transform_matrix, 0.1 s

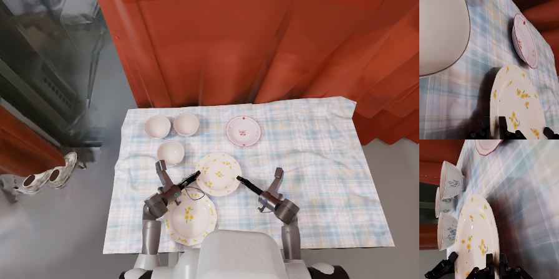R 396 -95 54, 66 64 -39, -12 -42 -90, 6. L 426 97 53, 65 -62 -44, -2 -59 81, 11. Camera 59 51 1141, 45 -1 -90, -2 -100 0
right matrix: 0.739 -0.123 0.663 0.396 -0.644 -0.419 0.640 -0.095 0.199 -0.899 -0.389 0.054; gripper: 0.006
left matrix: 0.757 -0.021 0.653 0.426 0.517 -0.592 -0.618 0.097 0.400 0.806 -0.437 0.053; gripper: 0.011

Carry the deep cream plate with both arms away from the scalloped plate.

right matrix: 0.735 -0.117 0.668 0.398 -0.646 -0.418 0.638 -0.096 0.204 -0.901 -0.383 0.057; gripper: 0.000
left matrix: 0.751 -0.029 0.660 0.428 0.519 -0.592 -0.616 0.098 0.408 0.805 -0.430 0.057; gripper: 0.000
